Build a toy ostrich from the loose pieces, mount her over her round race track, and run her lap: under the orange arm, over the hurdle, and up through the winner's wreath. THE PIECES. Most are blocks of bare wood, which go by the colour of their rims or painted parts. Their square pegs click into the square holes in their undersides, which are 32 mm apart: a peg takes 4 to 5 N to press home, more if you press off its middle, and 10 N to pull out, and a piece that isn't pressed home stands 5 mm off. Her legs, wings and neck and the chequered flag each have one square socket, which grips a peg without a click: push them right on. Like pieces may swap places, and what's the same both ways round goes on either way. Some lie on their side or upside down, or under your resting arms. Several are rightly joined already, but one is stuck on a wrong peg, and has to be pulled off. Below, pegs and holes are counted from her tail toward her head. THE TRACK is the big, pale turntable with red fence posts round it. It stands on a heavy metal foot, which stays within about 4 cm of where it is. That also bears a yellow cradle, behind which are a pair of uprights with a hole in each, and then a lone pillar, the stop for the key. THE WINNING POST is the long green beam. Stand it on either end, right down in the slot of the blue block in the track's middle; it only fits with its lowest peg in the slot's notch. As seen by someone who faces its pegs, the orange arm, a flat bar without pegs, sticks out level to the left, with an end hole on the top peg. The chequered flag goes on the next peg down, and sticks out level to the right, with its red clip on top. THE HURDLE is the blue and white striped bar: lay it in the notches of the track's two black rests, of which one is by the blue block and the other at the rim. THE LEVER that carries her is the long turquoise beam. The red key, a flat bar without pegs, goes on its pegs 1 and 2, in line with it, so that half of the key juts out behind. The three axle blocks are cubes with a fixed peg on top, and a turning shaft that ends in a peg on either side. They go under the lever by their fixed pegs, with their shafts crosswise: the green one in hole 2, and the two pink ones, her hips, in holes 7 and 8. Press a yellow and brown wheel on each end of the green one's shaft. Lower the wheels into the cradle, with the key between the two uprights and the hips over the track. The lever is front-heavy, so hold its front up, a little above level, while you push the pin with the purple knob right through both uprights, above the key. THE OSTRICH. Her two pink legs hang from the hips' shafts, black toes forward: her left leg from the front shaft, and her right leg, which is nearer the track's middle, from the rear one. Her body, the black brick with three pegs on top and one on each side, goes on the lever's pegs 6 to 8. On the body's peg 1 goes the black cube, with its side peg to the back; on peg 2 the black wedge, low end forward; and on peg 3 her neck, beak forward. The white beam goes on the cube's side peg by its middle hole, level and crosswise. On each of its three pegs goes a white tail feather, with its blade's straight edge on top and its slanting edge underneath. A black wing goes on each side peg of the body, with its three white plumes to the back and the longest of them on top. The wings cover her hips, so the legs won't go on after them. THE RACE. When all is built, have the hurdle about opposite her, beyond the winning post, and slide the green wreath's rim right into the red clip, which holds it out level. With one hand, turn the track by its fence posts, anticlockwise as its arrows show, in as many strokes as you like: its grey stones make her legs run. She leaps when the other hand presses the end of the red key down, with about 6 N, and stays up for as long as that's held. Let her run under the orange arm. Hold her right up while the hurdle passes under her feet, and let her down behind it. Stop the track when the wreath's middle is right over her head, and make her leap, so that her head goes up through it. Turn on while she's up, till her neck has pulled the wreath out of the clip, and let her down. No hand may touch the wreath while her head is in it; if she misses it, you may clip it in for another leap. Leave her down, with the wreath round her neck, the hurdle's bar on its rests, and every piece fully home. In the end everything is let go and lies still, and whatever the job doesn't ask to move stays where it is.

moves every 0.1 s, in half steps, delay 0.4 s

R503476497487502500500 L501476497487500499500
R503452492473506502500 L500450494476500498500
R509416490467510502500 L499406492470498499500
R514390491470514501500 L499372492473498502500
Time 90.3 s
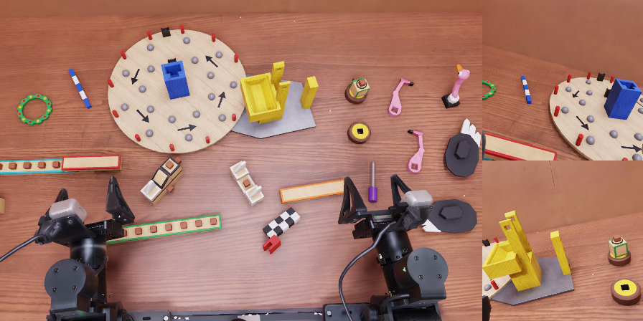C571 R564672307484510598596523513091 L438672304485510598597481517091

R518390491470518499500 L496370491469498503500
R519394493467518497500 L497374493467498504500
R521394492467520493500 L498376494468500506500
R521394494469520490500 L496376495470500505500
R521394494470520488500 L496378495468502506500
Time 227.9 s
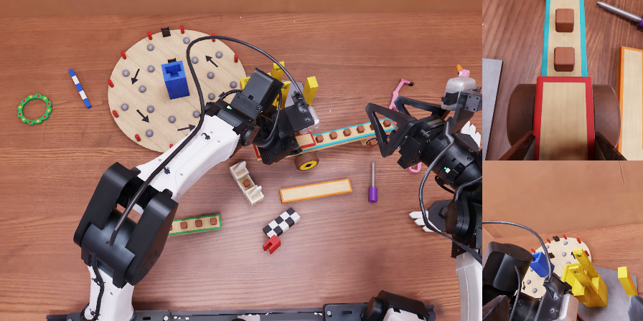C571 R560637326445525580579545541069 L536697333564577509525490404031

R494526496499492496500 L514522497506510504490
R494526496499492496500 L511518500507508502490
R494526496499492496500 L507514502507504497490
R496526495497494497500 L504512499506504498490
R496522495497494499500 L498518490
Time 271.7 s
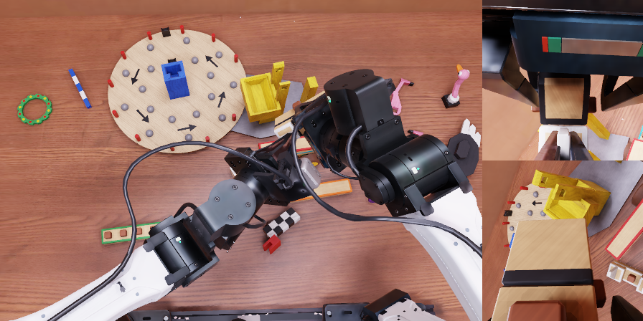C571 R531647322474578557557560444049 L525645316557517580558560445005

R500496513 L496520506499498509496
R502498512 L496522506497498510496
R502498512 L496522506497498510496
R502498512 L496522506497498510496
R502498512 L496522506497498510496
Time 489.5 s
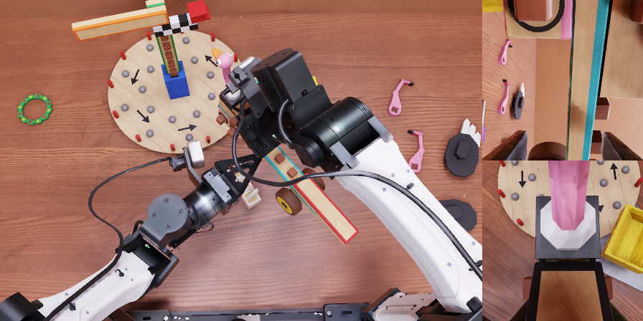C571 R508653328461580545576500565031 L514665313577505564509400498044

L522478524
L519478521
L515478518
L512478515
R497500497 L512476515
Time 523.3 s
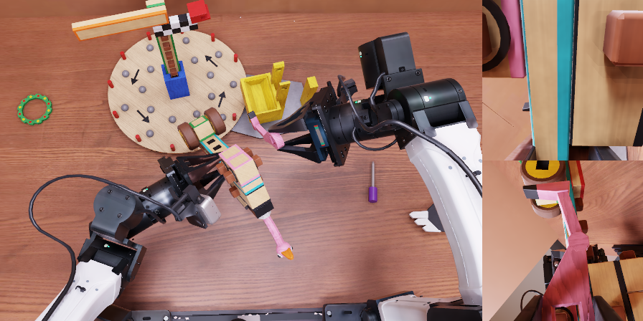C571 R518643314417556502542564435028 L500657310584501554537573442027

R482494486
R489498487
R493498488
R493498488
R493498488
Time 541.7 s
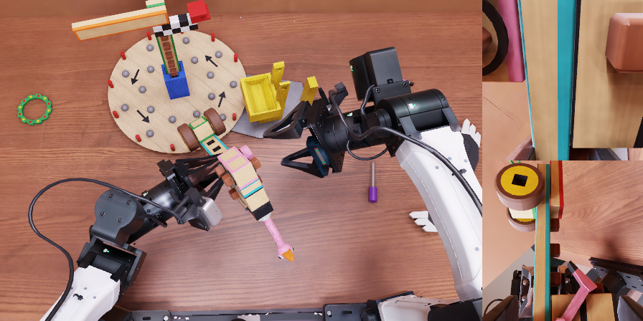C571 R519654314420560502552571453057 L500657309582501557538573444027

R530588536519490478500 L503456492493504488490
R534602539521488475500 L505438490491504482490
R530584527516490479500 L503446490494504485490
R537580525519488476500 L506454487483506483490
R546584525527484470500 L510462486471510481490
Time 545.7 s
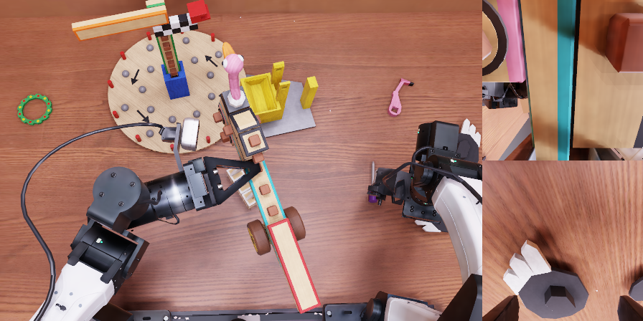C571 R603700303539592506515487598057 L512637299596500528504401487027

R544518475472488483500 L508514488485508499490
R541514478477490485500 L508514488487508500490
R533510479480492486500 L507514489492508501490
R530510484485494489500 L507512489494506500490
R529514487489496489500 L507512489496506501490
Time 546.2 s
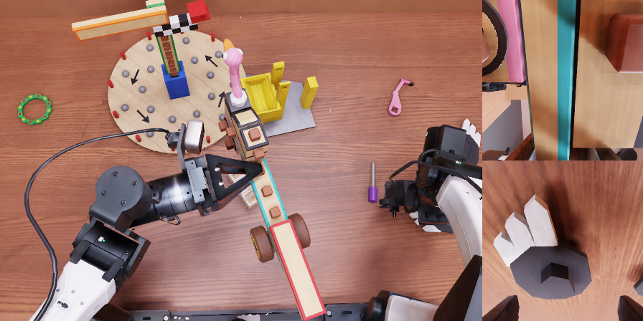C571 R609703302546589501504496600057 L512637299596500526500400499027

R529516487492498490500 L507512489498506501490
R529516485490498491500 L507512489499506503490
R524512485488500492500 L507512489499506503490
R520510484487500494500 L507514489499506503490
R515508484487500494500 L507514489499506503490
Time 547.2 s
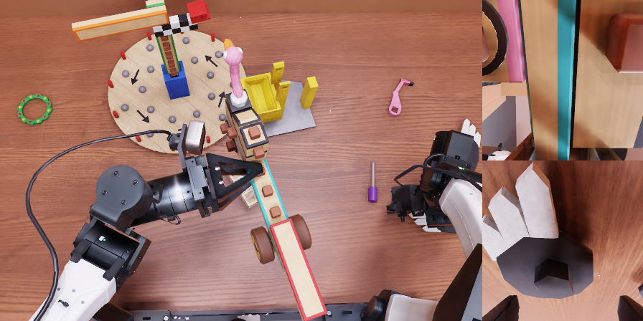C571 R613705302549587503500496600057 L513637298597500526499400502027

R516506485489502493500 L502512495
R514506486489502493500 L501512497
R514506486489502493500 L501512497
R516504485489502493500 L501512497
R516504485489502493500 L501512497
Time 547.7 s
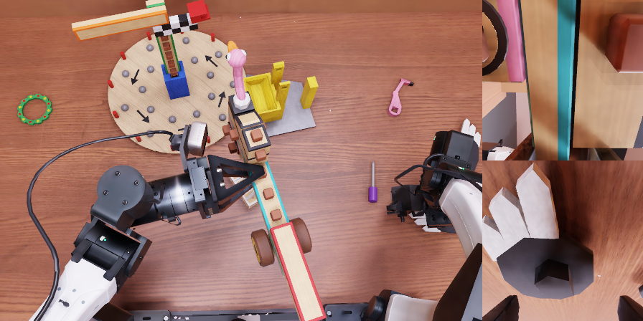C571 R613705302549587503500497600057 L513637297597500524499400502027

R514504486489502493500 L501512497
R514504486491502493500 L501512497
R516504485489502493500 L501512497
R516504485489502493500 L499512498
R514504486489502493500 L500510500
R514504486491502493500 L500510500
R520504484489502493500 L500510500
R523504481488502492500 L500510500
R519504482489502493500 L500510500
R514504486489500493500 L500510500
R512504487491502493500 L500508500
R512504487491502493500 L500504500
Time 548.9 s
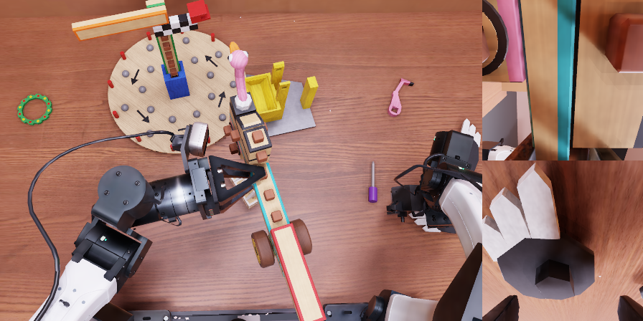C571 R614705302549587502500497600057 L513637297597500523499400502027

R512504487491502493500
R513504489491502493500
R515502488491502493500
R511502489491500493500
R511502489492500495500
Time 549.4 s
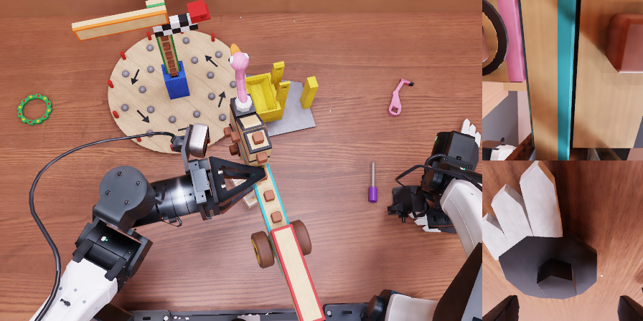C571 R614706302549587502500497600057 L514638297597501523500400502027

R509504490492500495500
R509504490492500495500
R509504490492500495500
R509504490492500497500
R509504490492500497500
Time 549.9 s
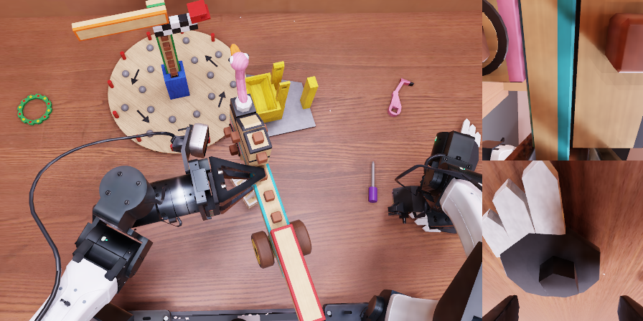C571 R614705301550587501500498600057 L514638297597501523500400502027

R507504491492500497500
R507504491492500497500
R507504491492502497500
R507504491492500497500
R515510490493502494500
R522516490495502493500
R525520486493502494500
R522518483492502495500
R520518484492500495500
R518518487492500495500
R520520484490500495500
R518518487490500495500
R516512485490500497500
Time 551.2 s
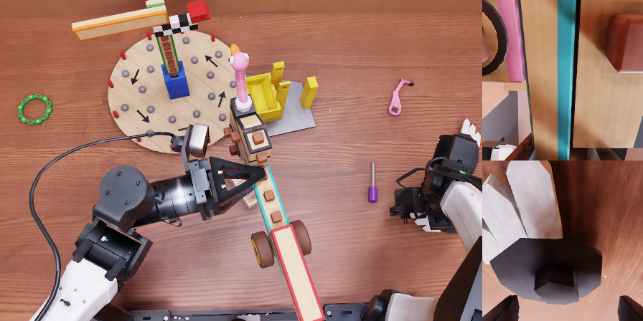C571 R617708302551586503501496600057 L514638297597501523500400502027

R512508487490502497500
R510506488492502497500
R508506488492502497500
R509504490492502497500
R509504490492502497500
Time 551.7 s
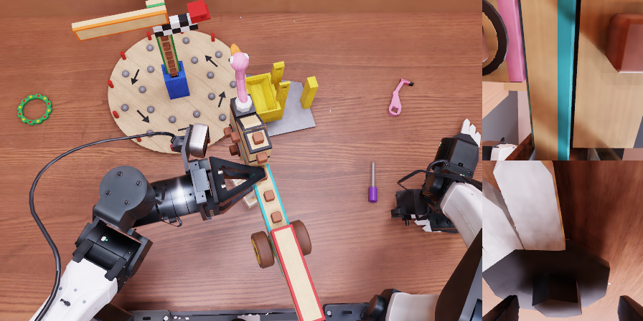C571 R618710301552586502501497600057 L514638297597501523500400502027

R509504490492502497500
R509504490492502497500
R509504490492502497500
R510500492494502496500
R510498492
R508500493
R508500493
R508500493
R508500493
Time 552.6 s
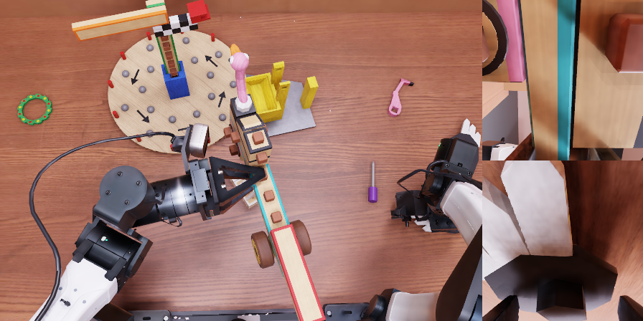C571 R618711301552586501501498600057 L514638297597501523500400502027

R508500493
R508500493
R507500495
R505500496
hold
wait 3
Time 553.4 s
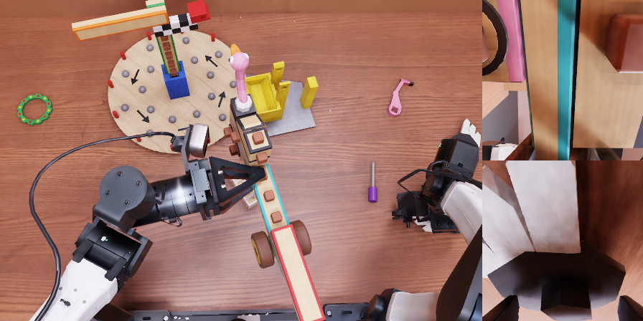C571 R619711300553585499502500600057 L514638297597501523500400502027

R500498500500498500460
R501498502500498500460
R501500502500500500464
R499500503501500502476
R499500503501500502478
R499498503501500502478
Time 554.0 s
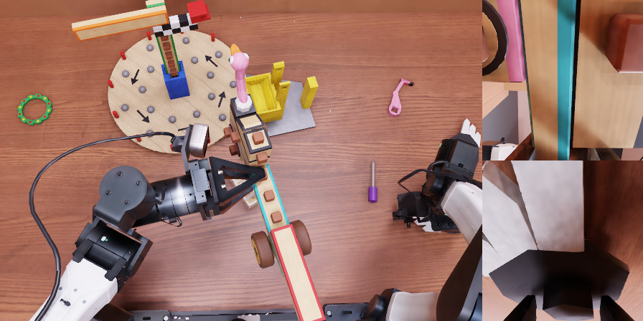C571 R619711300553585499501500600024 L514638297597501523500400502027

R499498503503500501478
R500498504
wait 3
R502460512506500500490
R506422521512500498490
R490394536530498501490
R472386545546494508490
R448414532548492518490
R434440529548490525490
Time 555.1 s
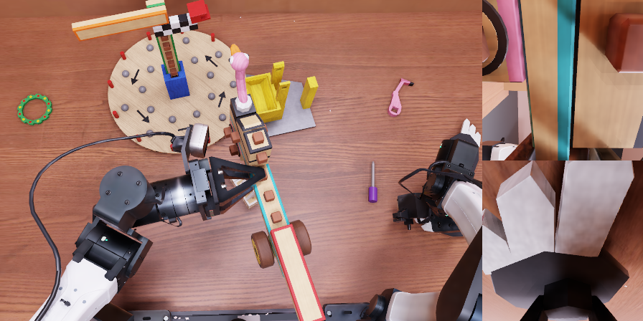C571 R619706299553585498501501600023 L514638297597501523500400502027

R428454529548488531490
R419462524547486534490
R414466522545484534490
R412464522543482535490
R413462524544480537490
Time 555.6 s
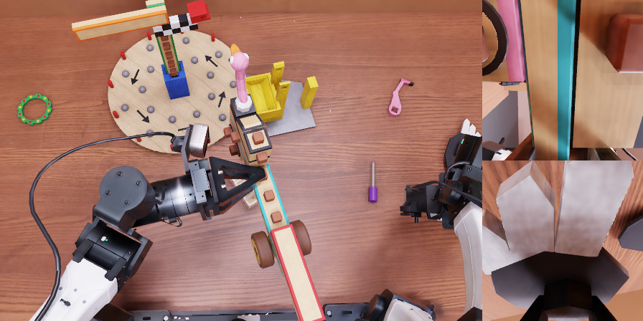C571 R612689302545586525499473596023 L514638297597501523500400502027

R413460524542480538490
R410460523542478538490
R410460521542476538490
R409458519540472538490
R409454524541470536490
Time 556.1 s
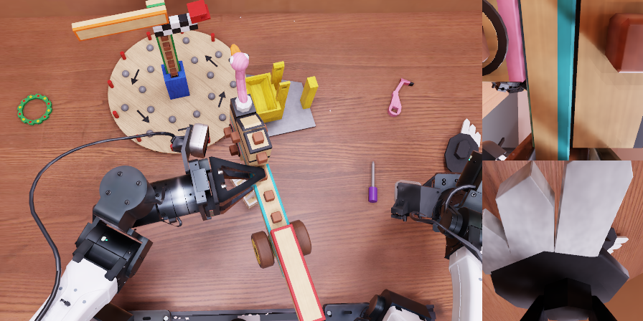C571 R601681305530581550496449586023 L514638297597501523500400502027

R409450524541468536490
R408452522539466536490
R407450520537462535490
R406450516534460534490
R404450513534458532490
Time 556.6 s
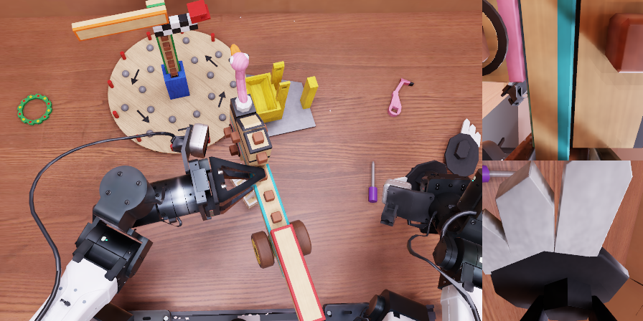C571 R587670308507566575496425566023 L514638297597501523500400503027

R405450510532456533490
R407450509529452532490
R407454507527450531490
R407460507522448530490
R408468507516448530490
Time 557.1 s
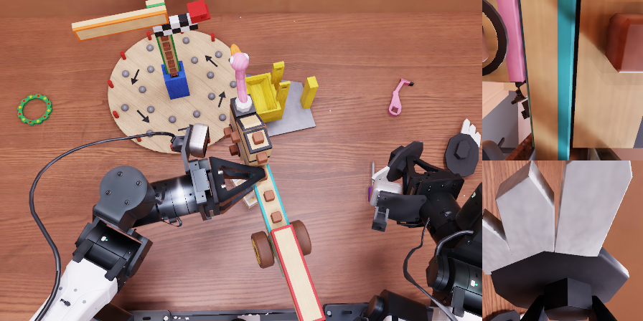C571 R575660312484546587495411546023 L514638297597501523500400503027

R412470505512446527490
R413466501514446525490
R415458496517444522490
R416452493516442520490
R417450491515442518490
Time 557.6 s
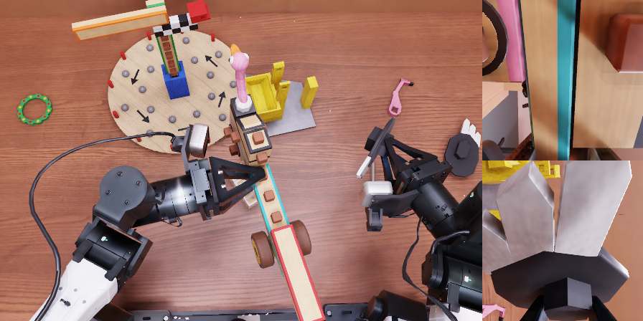C571 R561650317453524585496403526023 L514638297597501523500400503027

R419444490516440515490
R423438488516440513490
R425436488514440510490
R423436484515440507490
R423440484515440507490
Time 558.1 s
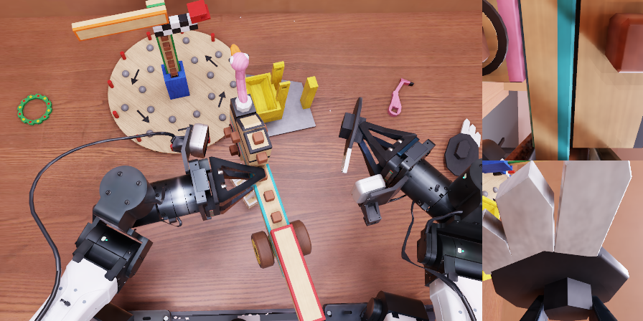C571 R549643320428509568498401511023 L514638297597501523500400503027

R428452480511448507490
R433466476504458505490
R443472474501466504490
R452470480503474503490
R467474485503482501490
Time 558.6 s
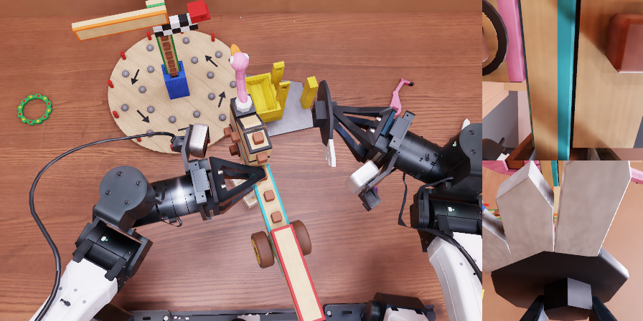C571 R537635321411501545499400500023 L514638297597501523500400503027

R474482486501486502490
R478488487499490503490
R476494488496492501490
R476498488496494501490
R476502488494494502490
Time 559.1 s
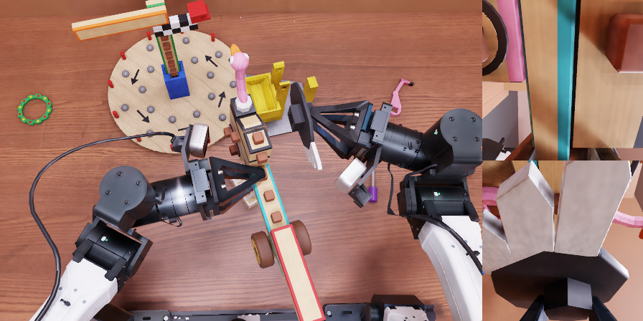C571 R530633319406500534500400500023 L514638297597501523500400503027

R479504491494498502490
R484504491
R489504493
R491500493
R490500491
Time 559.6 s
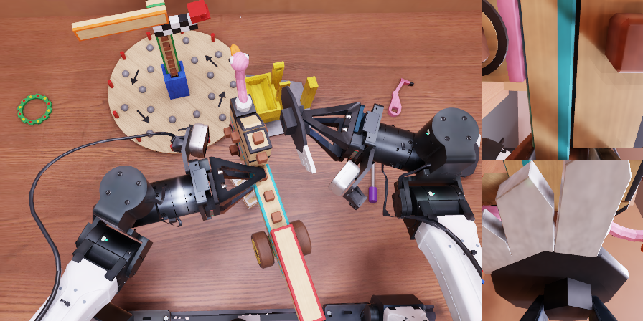C571 R527633318405500531500400501023 L514638297597501523500400503027

R490500491
R492500490
R492500490
R492500490
R492500490
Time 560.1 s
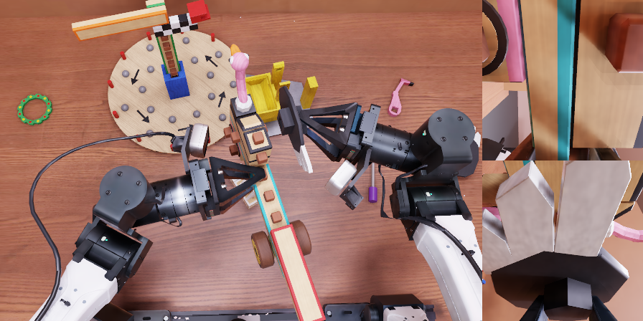C571 R527634318405500531500400501023 L514638297597501523500400503027

R492500490
R492498490
R495496493
R497498497
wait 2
R493502498
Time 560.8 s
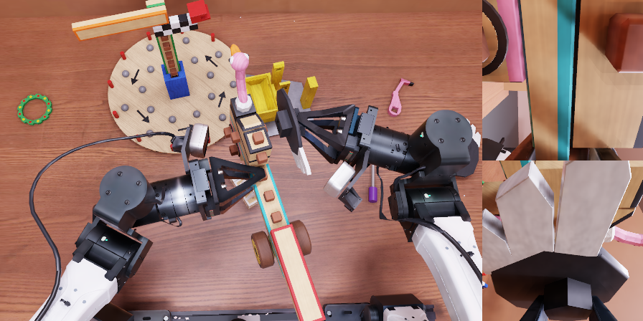C571 R526634317405500530501400503023 L514638297597501523500400503027

R487502499
R485502499
R484502502500502500490
R488502502
R494502502
hold
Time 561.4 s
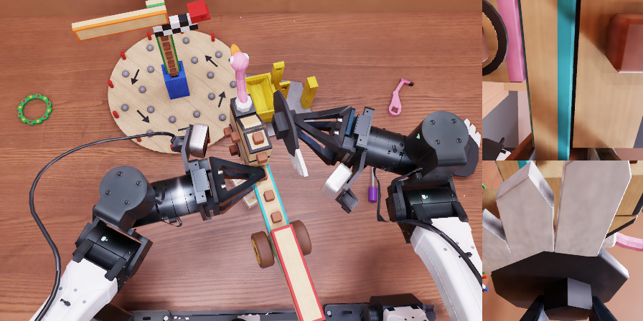C571 R524634317404500530501400504023 L514638297597501523500400503027

hold
hold
hold
hold
R497498499
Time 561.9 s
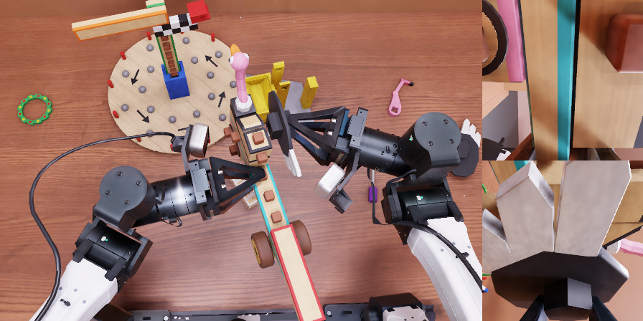C571 R522635317405500531501400504023 L514638297597501523500400503027

R497496497502498499490
R494496496
R494496496
R492496495502496499490
R492498495
R490498495
R490498495500498500490
R492500495
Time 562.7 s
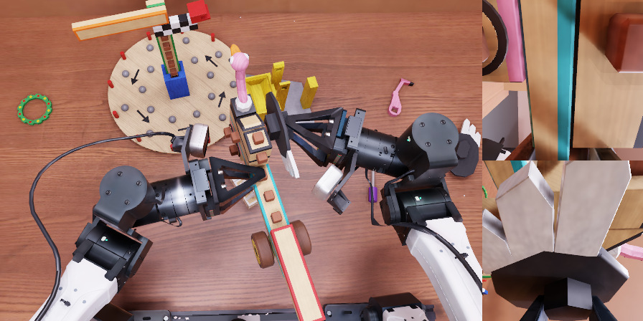C571 R521634316404500529501400504023 L514638297597501523500400503027

R495500498
hold
hold
hold
hold
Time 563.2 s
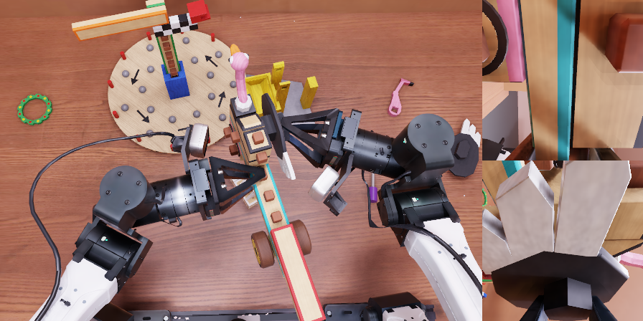C571 R520634316404500529501400504023 L513638297597501523500400503027

R492502495500496500490 L501502497
R488504490498494501490 L500502496500504500490
R485504482498490501490 L503504492500506500490
R483504477498486501490 L508506486498510501490
R480504469498480501490 L511508483498512501490
R476504460498474501490 L513508478498516501490
R482504468498480501490 L509508484498512501490
R487504477497484499490 L506506487498510501490
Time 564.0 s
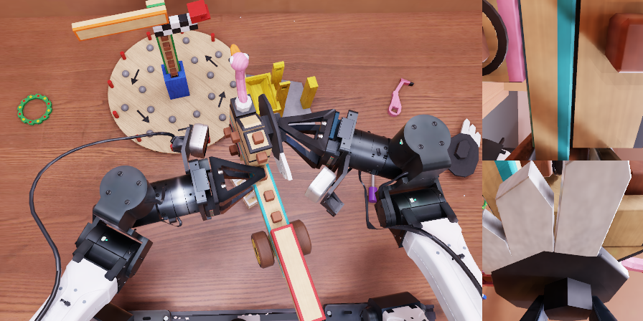C571 R519634315404500529501400504023 L513638297597501523500400503027

R489506483497488499490 L505506490498508501490
R491504486497490499490 L503506492498506501490
R495504491497494499490 L502504495
R497504497497496499490 L501504497500502500490
R501504502500500500490 L500502500
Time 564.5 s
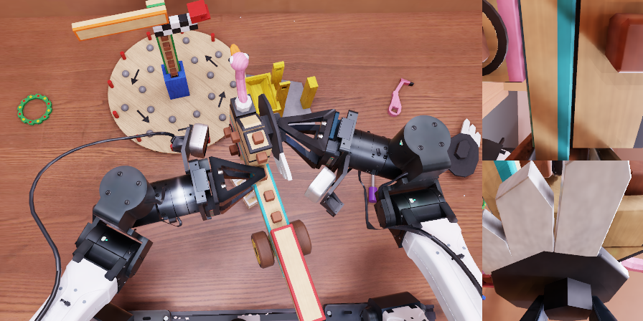C571 R519634315404500529501400504023 L513638297597501523500400503027

R501504502
R501504502
R500504500
R500504500
R500504500
R500506500
R500506500
R500506500
R500506500
R500506500
R500506500
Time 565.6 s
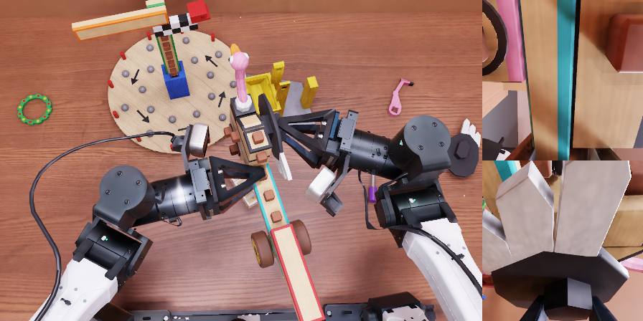C571 R519634315404500529502400504023 L513638297597500523500400503027

R500504500
R500504500
R500504500
R500504500497498499523
R500504500497498499523
R500504500497498499518
hold
L497500503
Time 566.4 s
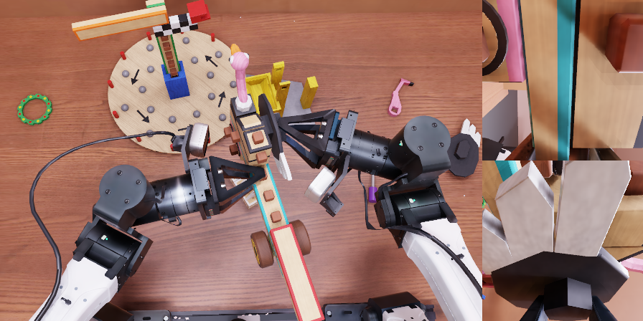C571 R519634315404500529502400504035 L514638297598501522500400503027

L497500503
L497500503
L497500503
L497500503
R501496502
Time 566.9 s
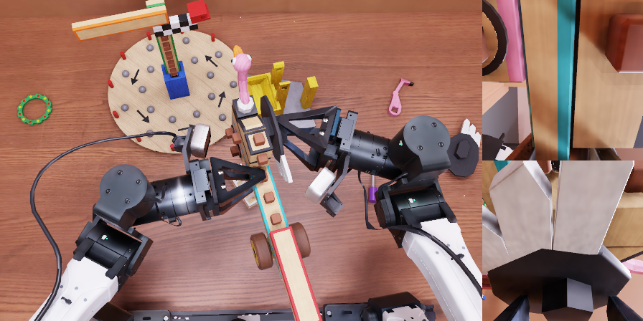C571 R519635315404500529501400504045 L514638297598501521500400503027

R501496502
R501496502
R501494502
R501496502
R501494502
R501494502
R501494502
R501494502
R501494502
R501494502
R501494502
R526494496
R554494490
R572504481493510503500
R575516467481514505500
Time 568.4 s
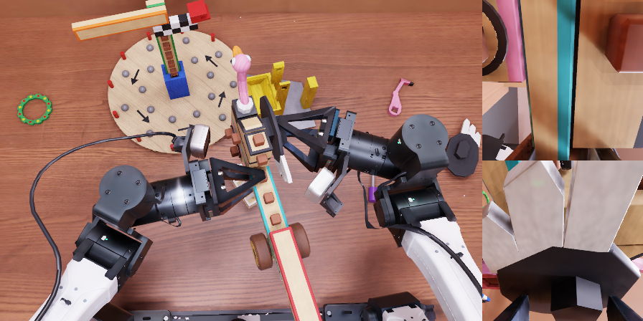C571 R519635315404501528501400506045 L514638296598501521500400503027

R548522469481508505500
R535530478473512508500
R530540484463518510500
R531546486456526512500
R531544492457530512500
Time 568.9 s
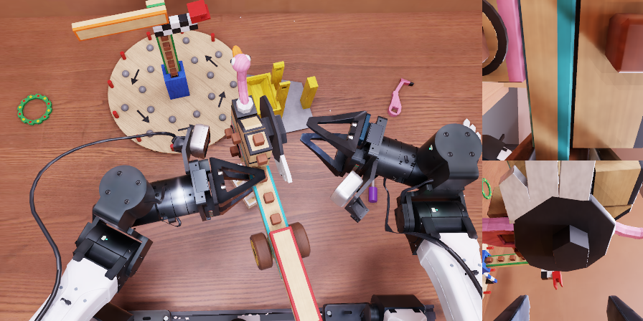C571 R531635313407501536503400509045 L514638297598501521500400503027

R532546501456534514500 L479508506502486499490
R536550506456538514500 L459514511502472499490
R537552507454538515500 L443518524504458499490
R539552507453540516500 L438516538504452499490
R539552507454540515500 L434520546502448499490
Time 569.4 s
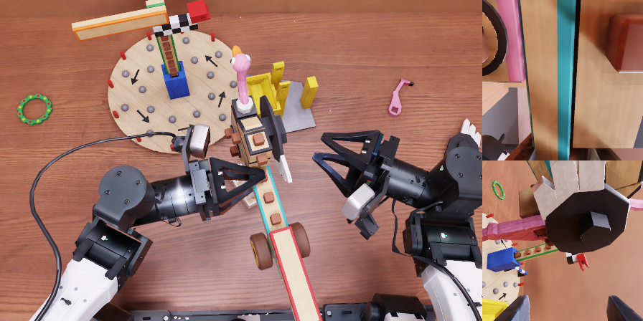C571 R536643310412506547512407534045 L512639296597501524500400502027

R541552506454540515500 L433524549500446500490
R541554506456540514500 L431524550500446500490
R541556506457540516500 L427522551500446500490
R540556504457542516500 L425522552501444502490
R542556503457542516500 L423522550501444502490
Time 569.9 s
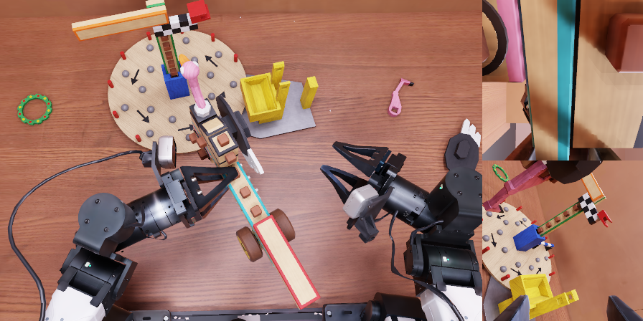C571 R541650309421514560527420554045 L501643300587499549499400500027

R544556503457542516500 L422522549501444502490
R544556503459542516500 L418522550501444502490
R544560503459544516500 L430532558497446503490
R544560503460544517500 L440538568495446504490
R543556501463542516500 L466522579499450503490
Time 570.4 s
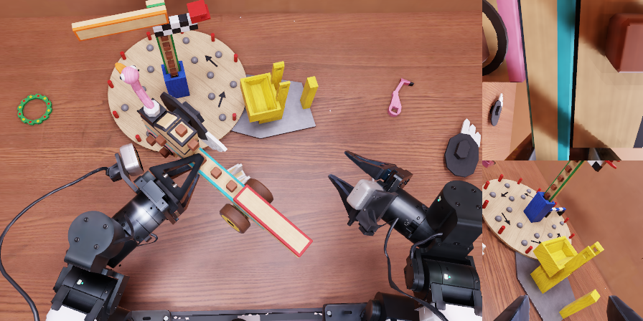C571 R548659308436527572548441565045 L486649309563500577501400500027

R540554500464540513500 L488510588501454502490
R536546499470534511500 L502500578501460502490
R534546500474534510500 L511482579503460503490
R533546498474534510500 L519454585513460500490
R533550496472534511500 L525450589515460499490
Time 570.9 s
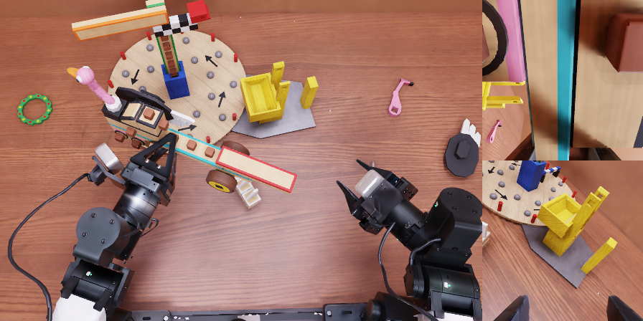C571 R554668307449539576566461564045 L479658322538505593504400504027

R533554496469534509500 L525466589508458499490
R535560495466534511500 L526476586506454500490
R530558495469530509500 L521474573508460499490
R534560494467534508500 L520472571508458499490
R540562492465540509500 L522474575506454500490
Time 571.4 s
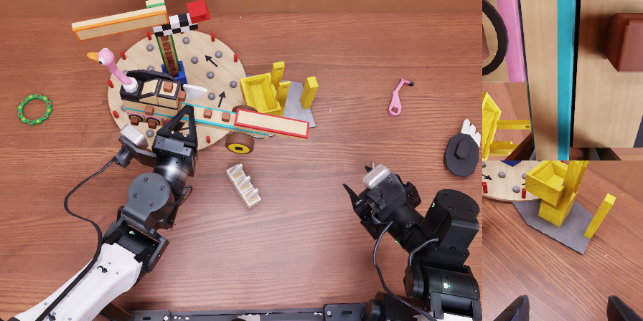C571 R559674307460550577579476557045 L485658338516505599508400504027

R543568490462546508500 L526474569508456499490
R545566489462548508500 L521478556506462498490
R546568487463550505500 L508482533506474498490
R546570485463550505500 L503482518506484498490
R545570483465550503500 L504484509504490499490
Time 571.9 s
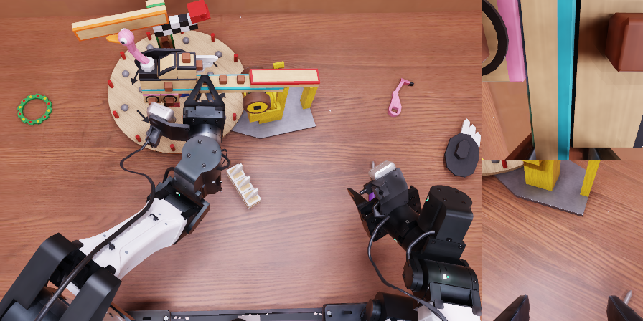C571 R564683306470562572588490546045 L491658351494504600510401504027

R546572480464552501500 L510484509505496496490
R546572480466552500500 L514482510505498496490
R548572480469552497500 L516484509
R537552484479540495500 L517484511
R531546491485532495500 L517484511
